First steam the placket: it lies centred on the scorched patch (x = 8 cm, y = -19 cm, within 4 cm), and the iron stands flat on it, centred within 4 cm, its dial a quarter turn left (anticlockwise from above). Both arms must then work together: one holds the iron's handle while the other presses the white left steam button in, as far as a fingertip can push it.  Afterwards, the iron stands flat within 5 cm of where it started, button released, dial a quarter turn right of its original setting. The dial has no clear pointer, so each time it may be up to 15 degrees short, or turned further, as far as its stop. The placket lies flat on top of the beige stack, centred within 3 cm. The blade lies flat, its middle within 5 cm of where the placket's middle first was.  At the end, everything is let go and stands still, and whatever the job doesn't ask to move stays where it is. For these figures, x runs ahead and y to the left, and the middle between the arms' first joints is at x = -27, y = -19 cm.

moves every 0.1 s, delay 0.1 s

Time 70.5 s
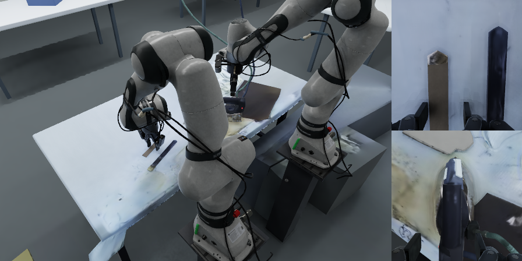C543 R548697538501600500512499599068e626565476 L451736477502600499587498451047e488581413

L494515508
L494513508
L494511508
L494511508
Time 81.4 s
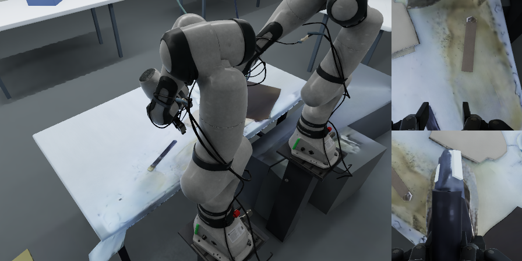C543 R539704522502600498509502600033e621565477 L482709480532592522558500418045e509567394

R464473474505502504490 L499482495512498487500
R466473477505502504490 L507485500512499487500
R464475474505503504490 L512488503511499488500
R462476472504503504490 L514491504511499488500
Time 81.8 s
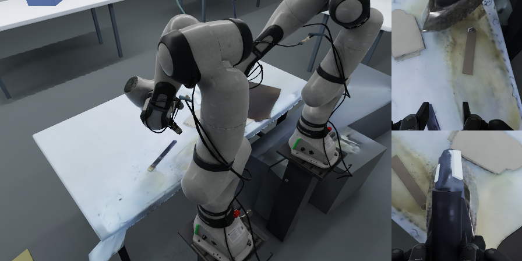C543 R533703512502600499508500600033e620566476 L482706479543585532560500420045e508567392

R463477476504503504490e502500498 L514494504510499490500
R461478474504503504490e500500500 L514496503510499490500
R460478473504502504490 L514496503509499491500
R462479478504502504490 L513496502509499492500
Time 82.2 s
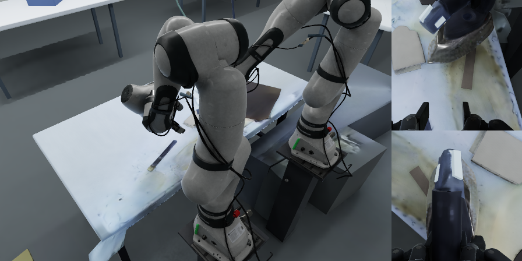C543 R528703502502600499508501600033e618566476 L485706480549578538562499421045e506568393

R461483478505502504490 L514496503509499491500
R460487476505502504490 L516496503510498490500
R466487484505502504490 L512496502508499492500
R470492491504502504490 L513496502509498492500
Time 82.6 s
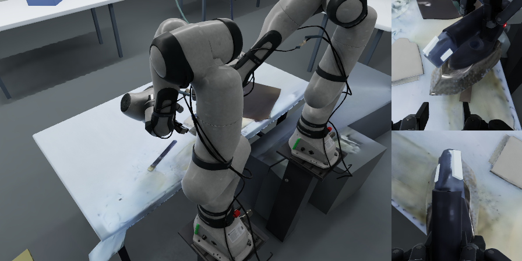C543 R522704493502600499508501600033e615566477 L489707482555571544563499423045e503569395

R475498499504503505490 L514496503510498491500
R478503505505503505490 L511495502509498493500
R479507507505503506490 L507495500506499496500
R479505506504503506490 L503494499505500498500
